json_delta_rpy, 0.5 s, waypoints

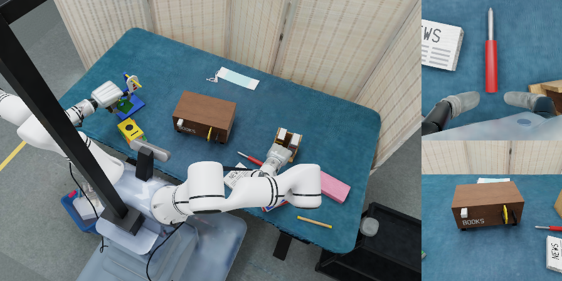R 390 -310 52, 4 33 -94, 99 -12 0, 29, tips -2 94 123, -15 119 150, -15 87 76, -34 79 72, -51 80 66. L 325 311 159, 31 -28 -91, 87 -30 39, 53, tips 4 85 132, 20 132 151, 21 87 84, 37 78 73, 54 80 67. Camera -237 -341 1155, 48 22 -85, 42 -91 1

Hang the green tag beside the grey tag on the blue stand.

{"right": {"position": {"x": 0.1, "y": 0.2, "z": 0.1}, "rotation": {"roll": 0.1, "pitch": -0.1, "yaw": 0.0}, "grip": 0.34, "thumb": {"thumb_x": 0.0, "thumb_y": 0.2, "thumb_z": -0.3}, "index": {"index_x": 0.0, "index_y": -0.5, "index_z": -0.2}}, "left": {"position": {"x": 3.4, "y": 2.4, "z": 2.6}, "rotation": {"roll": -0.7, "pitch": 1.4, "yaw": -0.9}, "grip": 0.00, "thumb": {"thumb_x": 0.0, "thumb_y": -0.1, "thumb_z": 0.1}}}
